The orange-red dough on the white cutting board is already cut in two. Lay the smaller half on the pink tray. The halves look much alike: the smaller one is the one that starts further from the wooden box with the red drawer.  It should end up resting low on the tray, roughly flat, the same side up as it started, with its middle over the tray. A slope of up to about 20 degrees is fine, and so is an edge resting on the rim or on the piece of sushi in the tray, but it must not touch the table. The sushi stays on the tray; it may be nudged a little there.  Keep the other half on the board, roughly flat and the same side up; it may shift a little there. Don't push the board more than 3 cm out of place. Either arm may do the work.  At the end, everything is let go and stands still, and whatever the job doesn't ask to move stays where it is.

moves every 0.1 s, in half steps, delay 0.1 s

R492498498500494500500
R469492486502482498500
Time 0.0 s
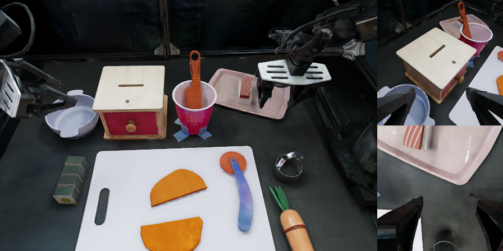C550 R552618368489598516599509509063 L444591349564557552434506575064

R436480468506462498500
R397464446510440501500
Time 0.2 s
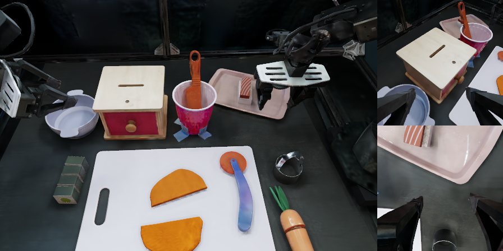C550 R547617364489598516597507522063 L444591349564557552434506575064

R374456421512426501500
R366452394512416501500
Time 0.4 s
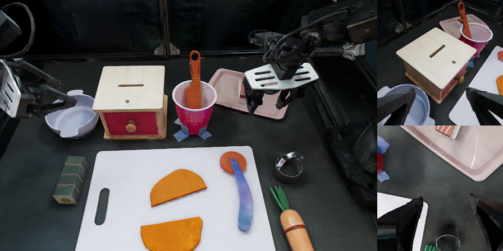C550 R539615359487598516592506538063 L444591349564557552434506575064

R365450368514412503500
R378450351514414505500
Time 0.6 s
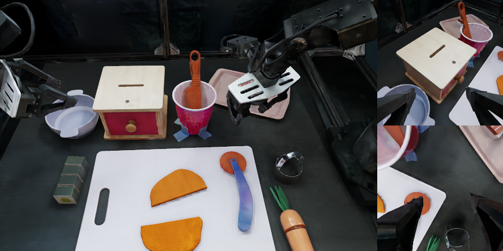C550 R528612349484598515579503562063 L444591349564557552434506575064

R397452344514420505500
R421454351512430507500
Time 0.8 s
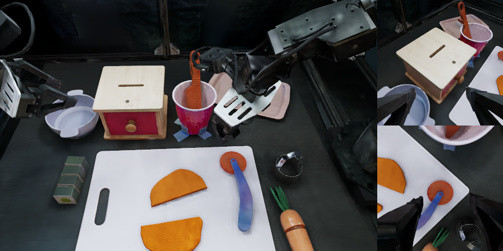C550 R517608332480597514556500583063 L444591349564557552434506575064

R443462374508444506500
R461470416504464506500
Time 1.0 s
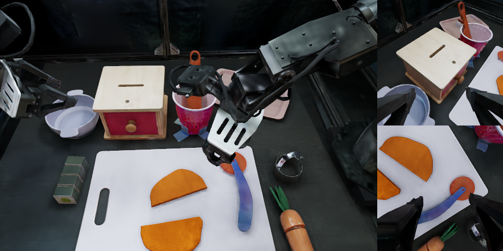C550 R514607324477597513545498590063 L444591349564557552434506575064

R476476459502482506500
R483480485502494506500
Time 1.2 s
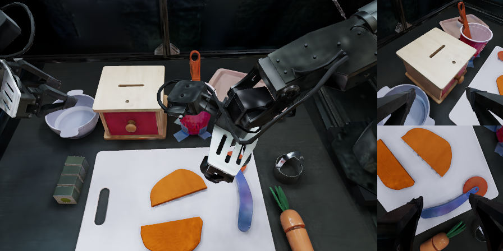C550 R512606319477596513539497592063 L444591349564557552434506575064

R486482493500496506500
R488482493
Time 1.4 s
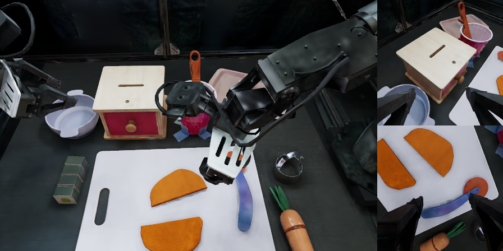C550 R512606320477596513539497592063 L444591349564557552434506575064

R486482493
R486482493
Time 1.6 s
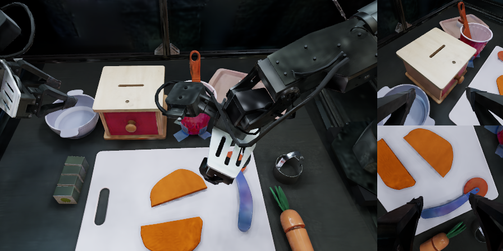C550 R512606319476596513538497592063 L444591349564557552434506575064

R490486493
R494490496
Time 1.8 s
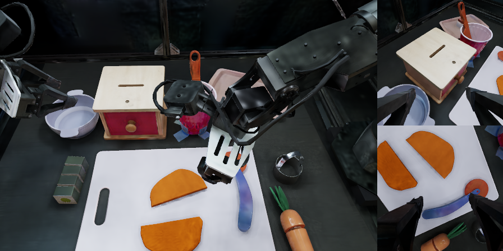C550 R511605319475596513538498592063 L444591349564557552434506575064

R496494496
R498494496
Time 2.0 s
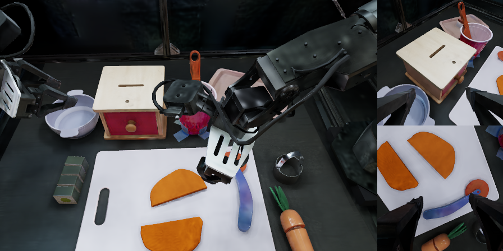C550 R511605319475596512538498593063 L444591349564557552434506575064

R498494500
R500496500
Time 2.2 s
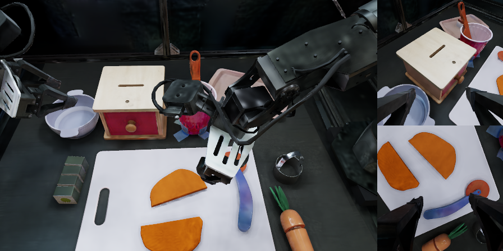C550 R511604319474596512537498593063 L444591349564557552434506575064

hold
hold
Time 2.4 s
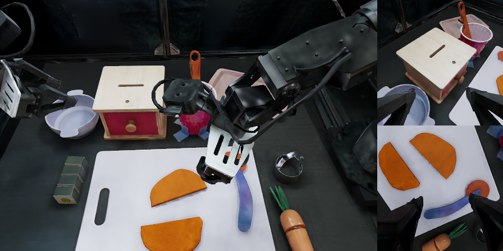C550 R511604319474596512537498593063 L444591349564557552434506575064

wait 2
R492504494500498498500
R475516479502486494500
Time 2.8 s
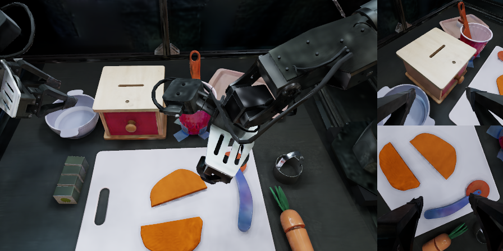C550 R510604318474596512537499593063 L444591349564557552434506575064

R455538455505470488500
R440560434505456484500
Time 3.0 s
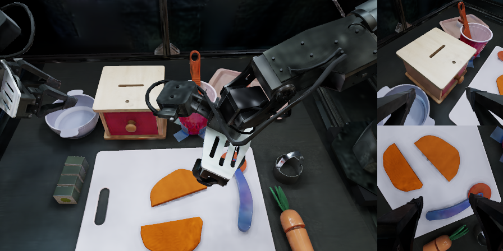C550 R506605315475596511529497596063 L444591349564557552434506575064

R433578420503448480500
R433588414503448480500
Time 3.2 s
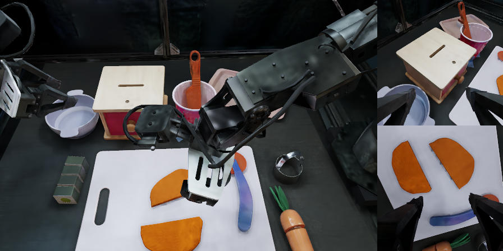C550 R500611309478597508513495599063 L444591349564557552434506575064

R441590416501452484500
R456582429501460486500
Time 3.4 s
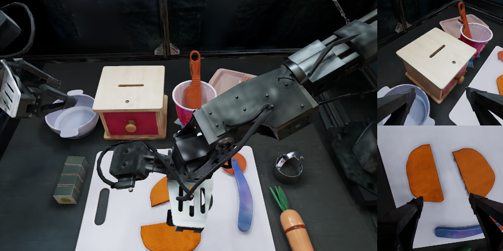C550 R494619301482598506496494600063 L444591349564557552434506575064

R475558452501472490500
R489532477500488494500
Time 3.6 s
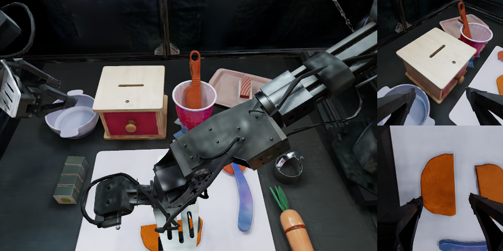C550 R491625296485599504485494599063 L444591349564557552434506575064

R498514494
R500508500
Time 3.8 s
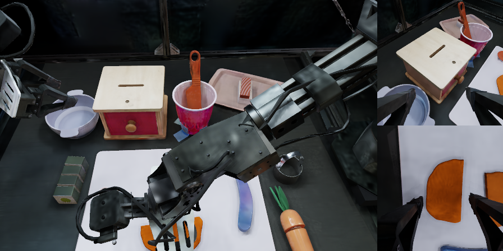C550 R490626295485599504484494599063 L444591349564557552434506575064

R502504500
R502504502
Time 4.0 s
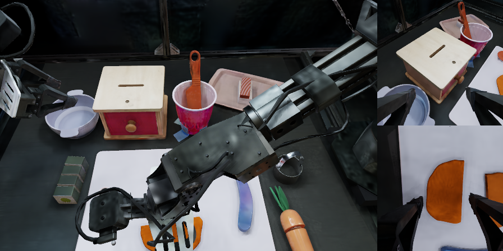C550 R490626295486599504484494599063 L444591349564557552434506575064

R502506500
hold
hold
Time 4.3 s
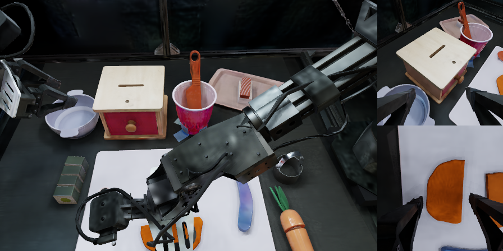C550 R490626295486599504484494599063 L444591349564557552434506575064

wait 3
R500504502
R502508500
R502510500
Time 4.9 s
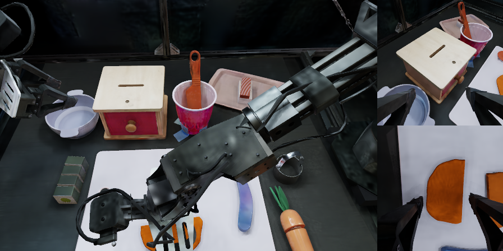C550 R490627295486599504484494599063 L444591349564557552434506575064

R504512500
R504516502
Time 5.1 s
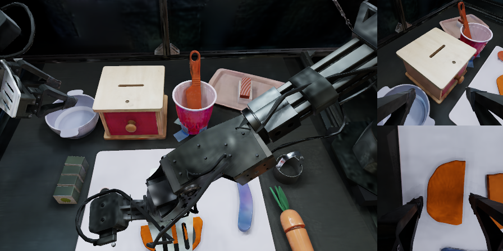C550 R490627295485599503484494599063 L444591349564557552434506575064

R508516504
R508518504
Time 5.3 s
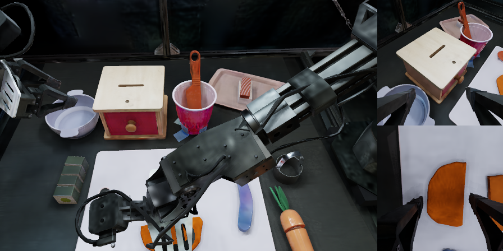C550 R490627295485599503484494599063 L444591349564557552434506575064

R508518504
R510520507
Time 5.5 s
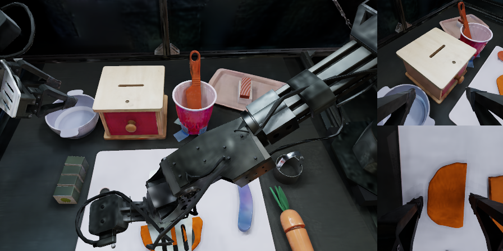C550 R490628295485599503484494599063 L444591349564557552434506575064

R510520505
R508518506
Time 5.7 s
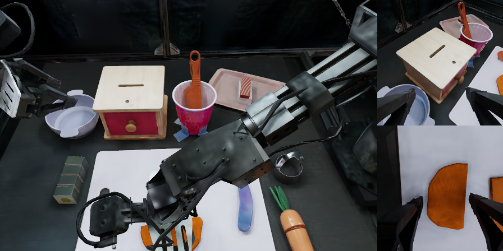C550 R490629295485599503484495599063 L444591349564557552434506575064

R510518505
R510518505
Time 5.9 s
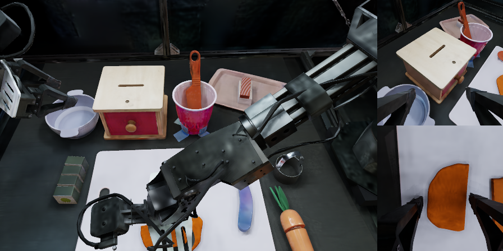C550 R490630295485599503484495599063 L444591349564557552434506575064

R510514505
R510510507
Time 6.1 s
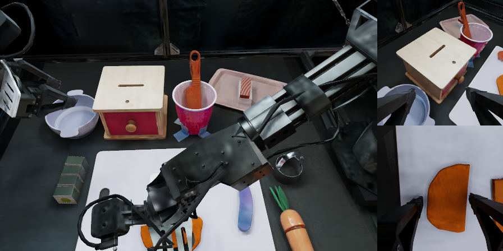C550 R490631295485599503484494598063 L444591349564557552434506575064

R510508507
R508508504
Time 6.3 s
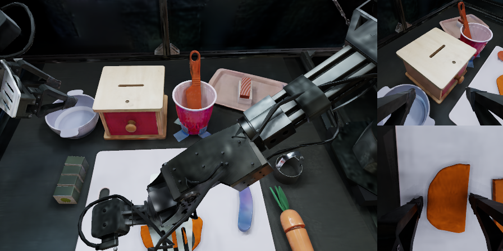C550 R490631295485599503484494598063 L444591349564557552434506575064

R508508504
R508508504
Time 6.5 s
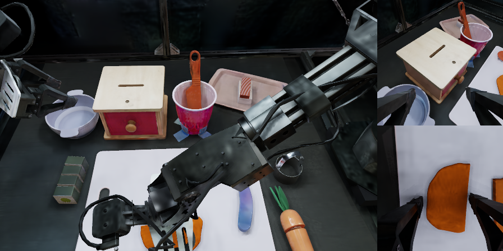C550 R490631295486599503483494598063 L444591349564557552434506575064

R504504502
R504502502
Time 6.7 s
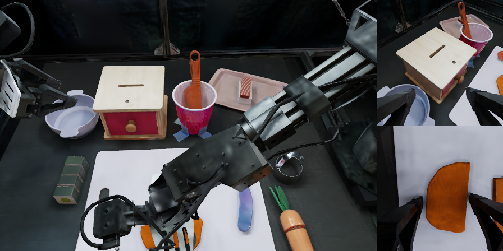C550 R490631295486599503484494598063 L444591349564557552434506575064

R504504502
R504504502
R504504502
R504504502
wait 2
R504502502
R504502502
hold
R502502500500500500494
R502502500500500500494
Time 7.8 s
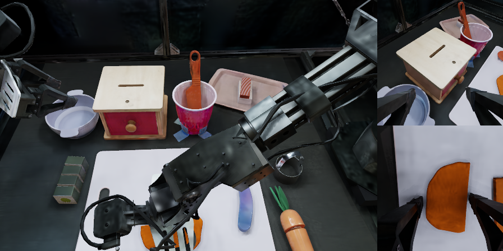C550 R490631295485599503484494599060 L444591349564557552434506575064

R502502502500500500488
R502502502500500498488
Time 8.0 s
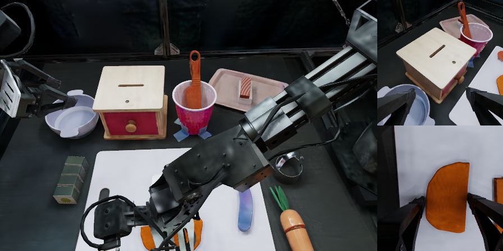C550 R490631295485599503484494599056 L444591349564557552434506575064

R504502500500500498488
R504502502500500498494
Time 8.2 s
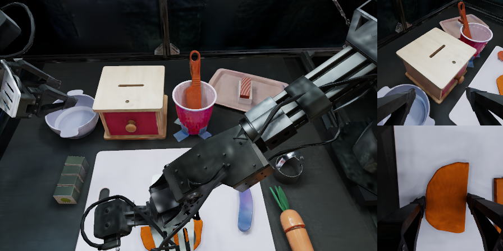C550 R490631295485599503484494599056 L444591349564557552434506575064

R504502500500500498494
R502492500500500498494
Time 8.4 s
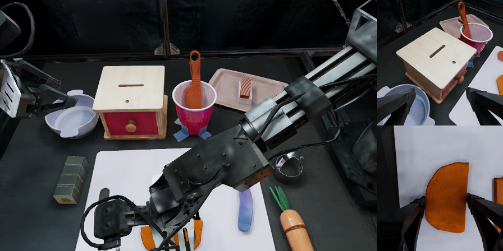C550 R490631295485599503484494599056 L444591349564557552434506575064

R502482502500500498504
R502472502
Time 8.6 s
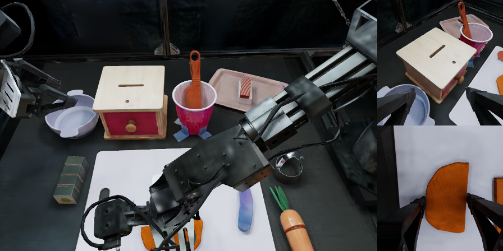C550 R491631295486599504484494599056 L444591349564557552434506575064

R498462500
R492454498
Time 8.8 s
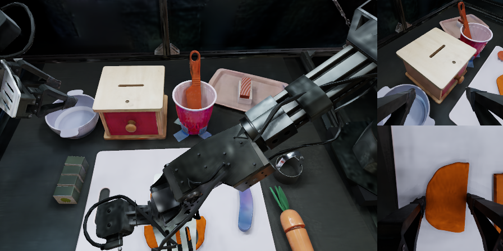C550 R493631296489599505484494598056 L444591349564557552434506575064

R486446497498500508500
R480450495497500510500
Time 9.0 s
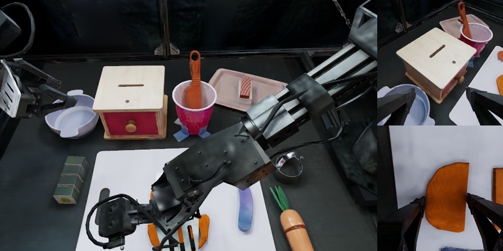C550 R494630296490599505484493598056 L444591349564557552434506575064

R478458493497500510500
R478464493497500510500
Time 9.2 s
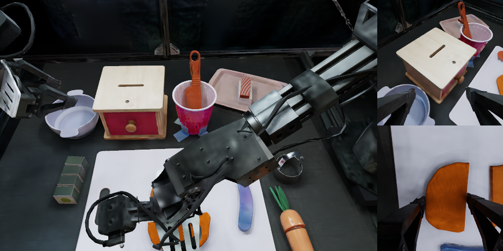C550 R494629296490599505484493598056 L444591349564557552434506575064

R478466493497498510500
R478468493497498510500
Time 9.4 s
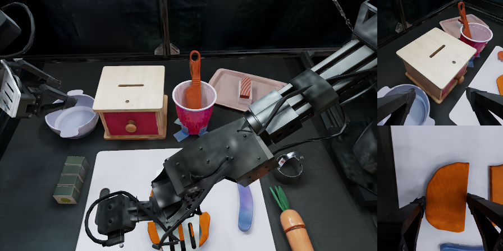C550 R494628296490599505484493598056 L444591349564557552434506575064

R479466491495500510500
R484474493498500508500
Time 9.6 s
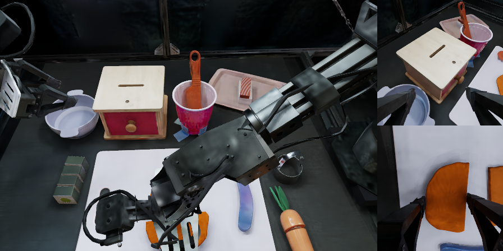C550 R492626296488599505484493599056 L444591349564557552434506575064

R490484495
R496494498
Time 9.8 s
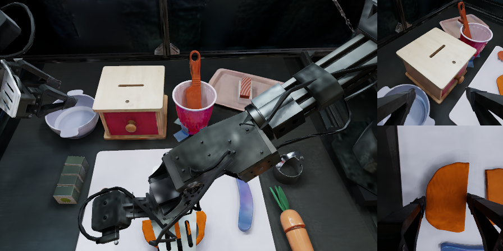C550 R491625295487599504484494599056 L444591349564557552434506575064

R498496500
hold
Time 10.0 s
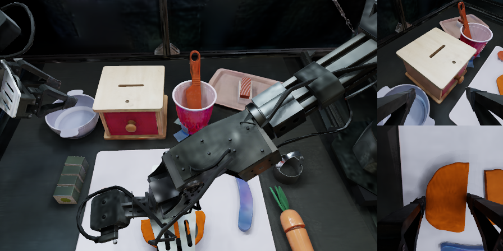C550 R491624295486599504484494599056 L444591349564557552434506575064

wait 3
R502498506500504500500
R510488527500514500500
R525478554500528500500
